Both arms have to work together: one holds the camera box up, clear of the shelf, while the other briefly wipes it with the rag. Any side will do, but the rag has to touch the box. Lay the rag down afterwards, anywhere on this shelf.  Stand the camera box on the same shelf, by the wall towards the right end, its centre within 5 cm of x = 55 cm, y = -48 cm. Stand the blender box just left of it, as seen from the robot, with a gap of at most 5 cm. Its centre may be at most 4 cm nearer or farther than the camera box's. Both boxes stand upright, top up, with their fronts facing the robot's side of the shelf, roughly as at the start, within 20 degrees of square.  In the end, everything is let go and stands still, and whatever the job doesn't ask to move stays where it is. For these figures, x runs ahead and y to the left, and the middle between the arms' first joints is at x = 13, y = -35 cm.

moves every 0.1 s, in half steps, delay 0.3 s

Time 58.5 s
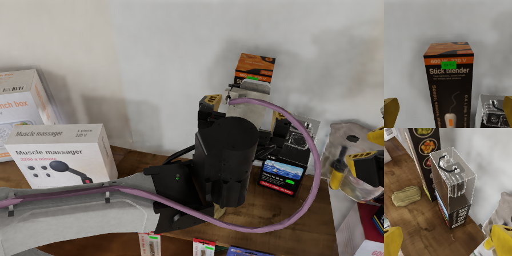C546 R578612346442551563574501567080 L524591353528500596596502472094

done
